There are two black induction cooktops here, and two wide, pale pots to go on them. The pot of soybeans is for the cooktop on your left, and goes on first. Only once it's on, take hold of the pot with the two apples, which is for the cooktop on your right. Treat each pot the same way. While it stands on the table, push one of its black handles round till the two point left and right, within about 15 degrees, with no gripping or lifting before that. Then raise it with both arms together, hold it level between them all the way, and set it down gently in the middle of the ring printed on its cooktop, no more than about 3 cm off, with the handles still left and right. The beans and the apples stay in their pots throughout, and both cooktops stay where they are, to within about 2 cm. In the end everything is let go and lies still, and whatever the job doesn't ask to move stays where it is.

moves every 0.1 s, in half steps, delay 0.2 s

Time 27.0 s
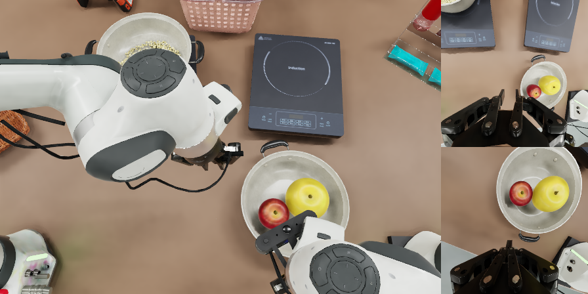C569 R537679245507600496590495543000e630545227 L494659300517599500599483499031e385544254

R504500507505502503500 L501506494
R501498504 L497504500
L497502503
L497502503
R496502498 L496500501
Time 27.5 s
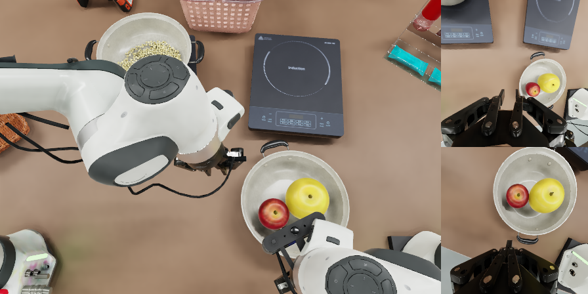C569 R539680246504600501591496542000e632546224 L495659298517598499598483500031e385544256

R496502498
R496502498
R496502498
R497502497
R497502497
R496502495
R495500497
R496498498
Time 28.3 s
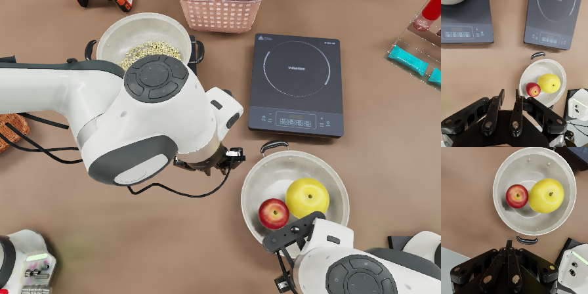C569 R539680246505600501591495541000e632546224 L495660298517598499598483500031e385544255

R496498498
hold
hold
hold
hold
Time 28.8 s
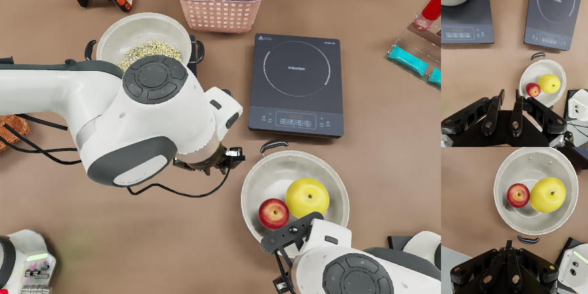C569 R538680246505600500591496542000e631546225 L495659298517598500598483500031e385544255

hold
hold
R501512502
R500524503
R500556503
R500586503
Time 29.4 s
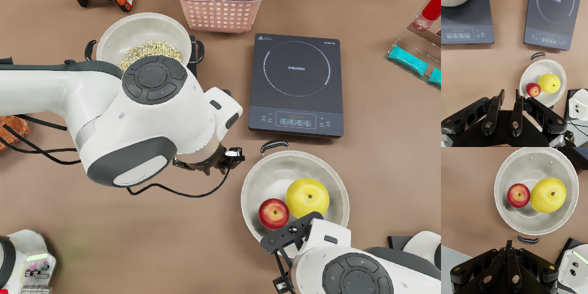C569 R538680246505600499591496542000e629545227 L495659298517598500598483500031e385544254

R507602502
R510606497
R521582491
R528560487496508498500
R541536490499508498500
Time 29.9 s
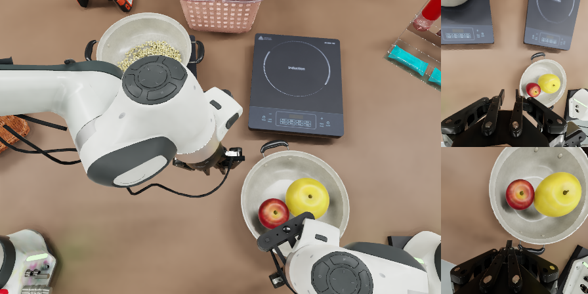C569 R538694248505600501590495543000e618544235 L495659298517598500598483500031e385544254

R550518495503510500500
R561508501506510501500
R568502506508510501500
R578498518510510499500
R586494528512510498500
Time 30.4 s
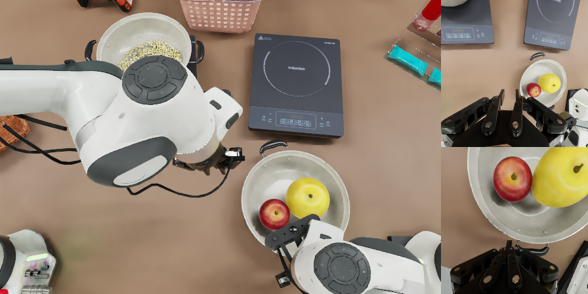C569 R545700245507600495592496538000e615544239 L495659298517598500598483500031e385544254

R590494537511512491500
R593492540511512485500
R593490543507514481500 L502502499
R591490544505514481500 L503504500
R588492546502514480500 L504506499502500499500
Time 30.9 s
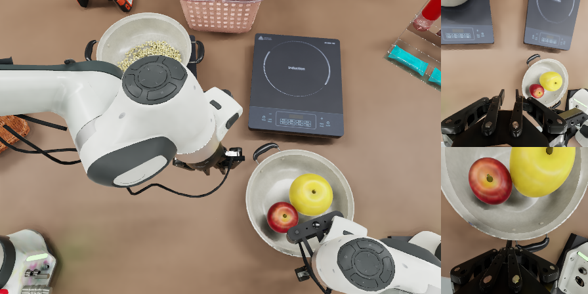C569 R558700249513599496595489531000e622544233 L495659298517598500598483500031e385544254

R585492549500514482500 L507510499
R583494553499516483500 L510514499
R581494557497516484500 L514518501504500499500
R579494564494516487500 L518524500
R576496567491514486500 L523526499506498498500
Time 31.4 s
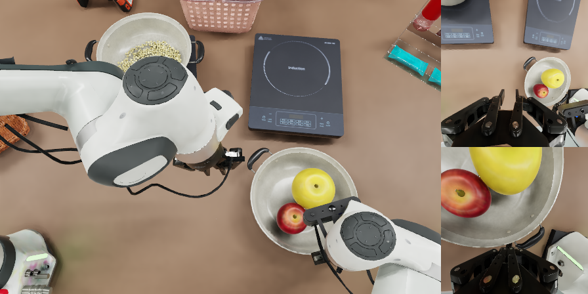C569 R570699256523597491595480522000e625544231 L495660299517598500598483499031e385544256

R573496572491514489500 L526530497505496496500
R570496575491514492500e490500503 L530534496505496496500
R563496575489514496500e489500509 L533538493505496496500
R560496575489514499500 L535540492503496495500
R554496577493514504500 L538544492503496495500
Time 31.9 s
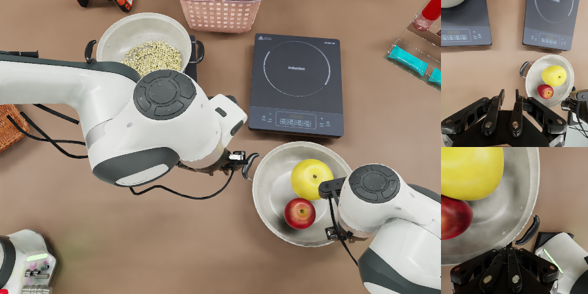C569 R580699267525595479596477514000e623544234 L497665299517598504599483498031e386545264

R550498576492514506500 L539544494503496495500
R543500574496514508500 L540544495503496495500
R539502572499512511500 L542542494502496493500
R529504559502510509500 L540538495501496494500
R524504548502506506500 L539536496502496496500
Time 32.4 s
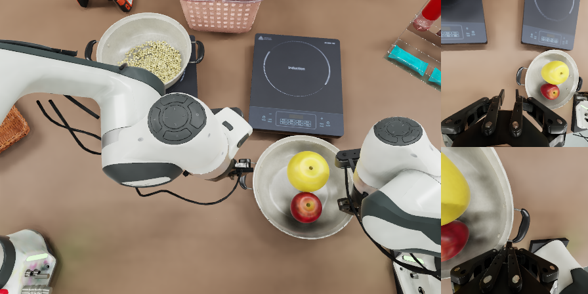C569 R587698280517594472599484504000e622543237 L501673299519598507598482498031e389548274

R517494527 L536534499502496496500
R513484513 L534532497502496496500
R511458504 L531530497502496496500
R513432497 L530528498502496496500
R515422508505498503500 L527524498502496496500
